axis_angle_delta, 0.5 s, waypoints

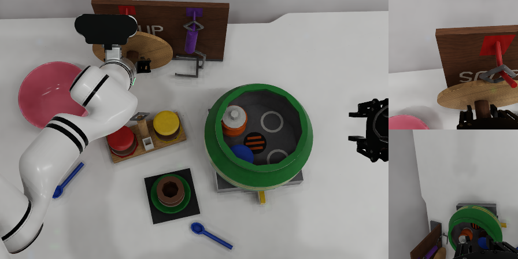R 340 -247 291, 40 25 -88, -91 3 -40, 31. L 560 121 92, 55 -4 -83, -8 -100 0, 38. Camera 99 11 1040, 31 -1 -95, -4 -100 0

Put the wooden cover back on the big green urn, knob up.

right position: 0.0 0.0 0.0; gripper: 3.2
left position: 0.0 -0.1 0.0; rotation: -0.12 -0.99 0.00 0.5; gripper: 3.2
